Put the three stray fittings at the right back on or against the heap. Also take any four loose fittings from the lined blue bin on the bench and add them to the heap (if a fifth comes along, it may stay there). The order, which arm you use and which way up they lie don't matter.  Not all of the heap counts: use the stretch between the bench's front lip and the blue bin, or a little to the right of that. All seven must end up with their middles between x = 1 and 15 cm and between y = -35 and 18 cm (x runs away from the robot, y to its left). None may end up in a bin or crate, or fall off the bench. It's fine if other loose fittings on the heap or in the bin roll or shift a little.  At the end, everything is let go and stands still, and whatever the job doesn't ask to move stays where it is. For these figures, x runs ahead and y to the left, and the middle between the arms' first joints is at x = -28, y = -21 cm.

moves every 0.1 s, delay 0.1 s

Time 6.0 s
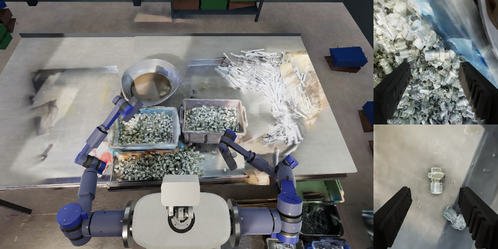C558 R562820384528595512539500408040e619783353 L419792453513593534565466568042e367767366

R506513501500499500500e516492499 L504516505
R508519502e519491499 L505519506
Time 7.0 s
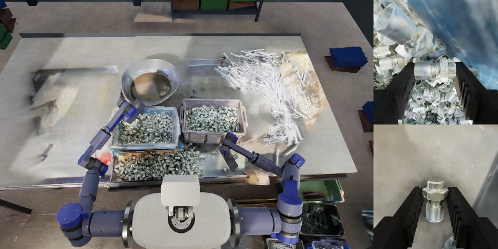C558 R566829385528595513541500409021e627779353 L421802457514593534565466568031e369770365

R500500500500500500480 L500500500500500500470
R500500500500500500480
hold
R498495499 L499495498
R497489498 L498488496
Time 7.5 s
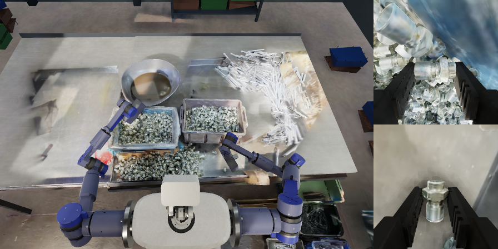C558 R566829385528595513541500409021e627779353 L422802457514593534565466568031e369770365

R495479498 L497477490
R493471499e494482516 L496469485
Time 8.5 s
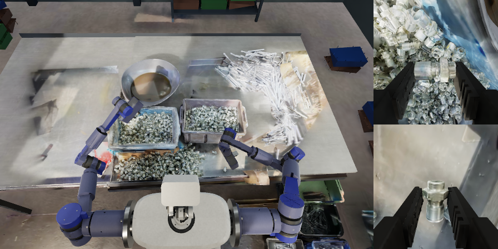C558 R562816384528595512541500409021e623771360 L420788449514593535566465566031e365767365

R467495497501493500490 L498496471503505503490
R452492496501489499490 L497494459506508505490
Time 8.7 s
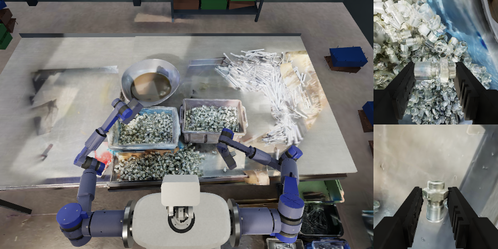C558 R556815384528595514545500411021e617771363 L420787443513592536569465563031e363770363

R443490495501485499490e453483522 L496494451508511506490
R439490495502482499490e451478521 L496493446509514507490
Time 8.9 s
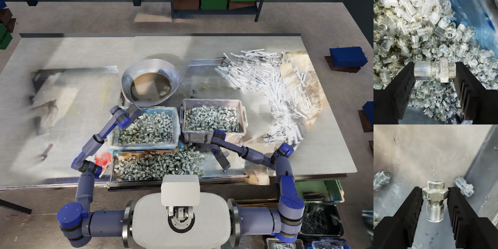C558 R544814383527595518555500416021e607769367 L420786433512590541575465556031e358773359

R439490496502480499490 L496496445509515509490e483521476
R440490495502479499490 L496496445510516509490e485520476
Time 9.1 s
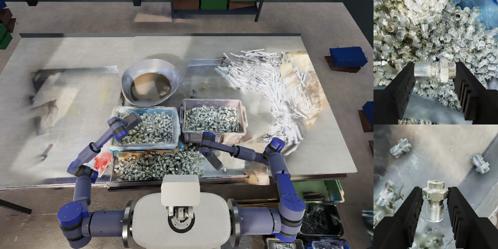C558 R534812382525594522564501423021e599766369 L419784424512589544581466547031e355776355

R438491494502478499490 L497498443511516508490
R438493495502477499490 L497500444511515508490
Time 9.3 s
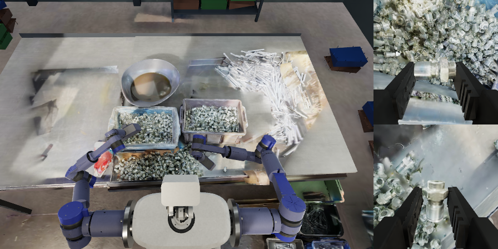C558 R521810381522594527576501435021e588763371 L419783411512586550589468533031e351780350

R438495494503478499490e453480502 L496506446509514508490
R438496494503479499490e453481499 L497511445508513508490
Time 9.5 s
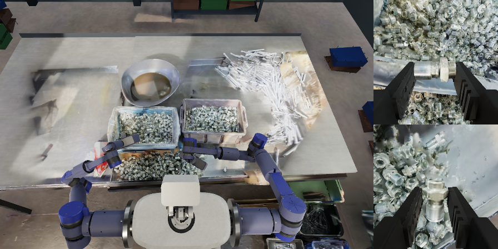C558 R508809380518593532586501449021e578760372 L418784400513582556594471521031e346782345

R438498494502481498490 L497525451503511508490e487519467
R439500495501484499490 L497536457499509509490e491520465
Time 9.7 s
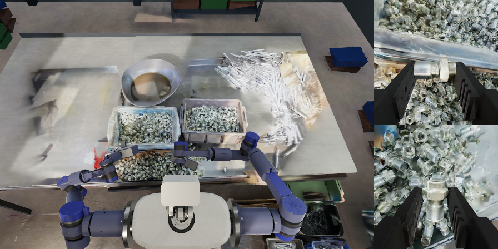C558 R494808379513592536593501463021e568756371 L417787388513580559597477510031e342785338

R443503494501485499490 L498546466497508510490
R449505495502487499490 L498552474495509511490
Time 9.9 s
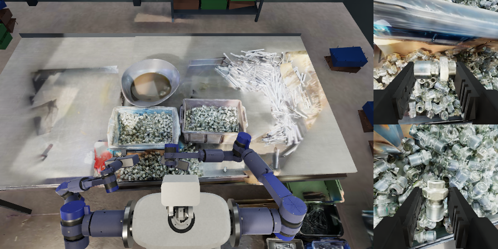C558 R481809378510592538597500474021e558754369 L417795380511581557599484504031e340789331

R466511498501492500490e476506487 L499548484496506508490
R480517500500496500490e488512489 L499541493498503504490e493511469
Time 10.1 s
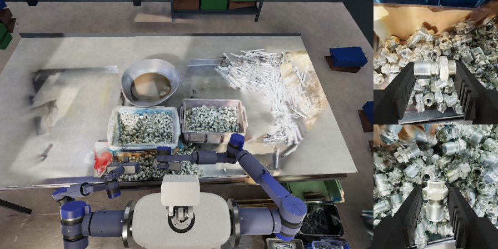C558 R471810377506592540599501483021e551753366 L416806375508584554600492498031e337791325

R492518502 L499528498e498511476
R499515503 L499517500
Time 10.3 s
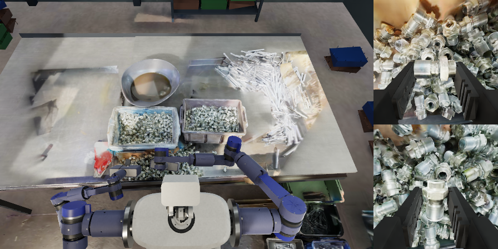C558 R468814378506592540599500485021e549756364 L416814374507585553600494496031e336792320

R500508502501500500514 L500507501500500500514
R501502501501500500513 L500501500500500500513
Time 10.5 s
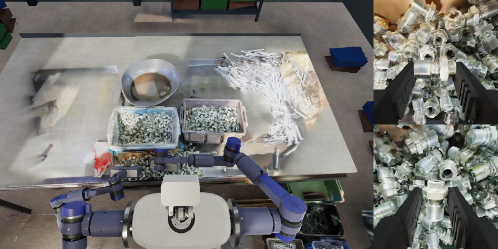C558 R468816378506591540599500485024e549757364 L416817375507585553600494497034e335793317

R500500501500500500508 L500500500500500500509
hold
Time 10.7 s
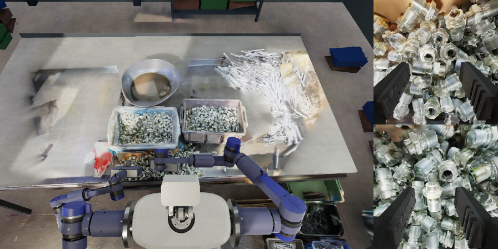C558 R468817378506591540599500485033e549757364 L416817375507585553600494497044e335793317

hold
hold
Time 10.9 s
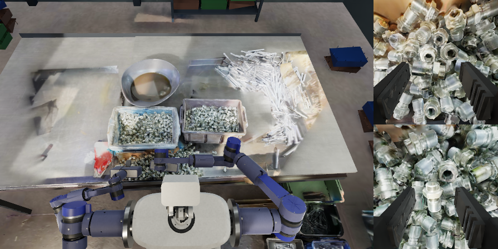C558 R468817378506591540599500485033e549757364 L416817375507585553600494497044e335793317

R501492498 L500492499
R501482496 L500485497
R511482496500500500506 L500467502502501500494
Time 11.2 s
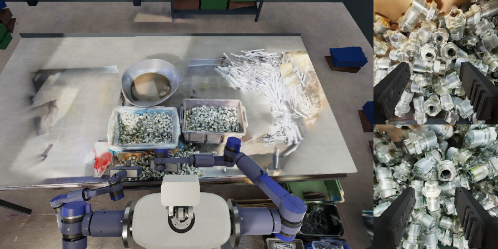C558 R468814377506591540599500486033e549756364 L416814374507585552600494496044e336793320

R520485496499500500506 L501452508503502499494
R539492496499500500505 L503448520506504498486e521498532
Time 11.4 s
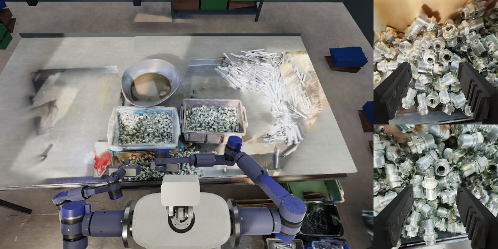C558 R470811376505591540599500487037e551755365 L416807375507584553600494496040e338793323

R555498497499500500500 L505448530508506498488e519495530
R562500496498500500500e555519510 L507459541506503500491
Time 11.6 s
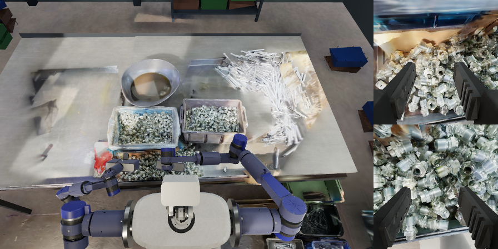C558 R479809375505592539599501486040e559756368 L417795380511581558599493491031e342791330

R566501496498501500500e560519507 L507468551505501502495
R567503496497501500500 L507482557505500504500
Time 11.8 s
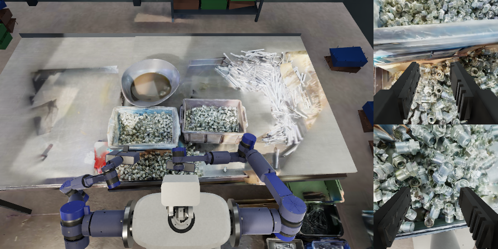C558 R497809373505593538599500486041e574760371 L418786392510579561599496489025e346787339

R567504497497501500500 L506493561506498505500
R567505496498501500500 L506501560505498505500e514493517
